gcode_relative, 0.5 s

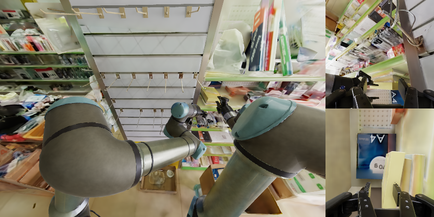R 746 -431 89, 100 6 -1, -1 1 -100, 43. L 609 -263 97, 58 -60 -55, 72 70 0, 60. Camera 72 -15 594, 75 2 -67, 2 -100 -1

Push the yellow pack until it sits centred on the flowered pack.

T1 G91 G1 X-122.7 Y-14.0 Z-8.1 A0.2 B-0.1 C4.6 S43.1
T2 G91 G1 X0.0 Y0.0 Z0.0 A0.0 B0.0 C0.0 S59.8
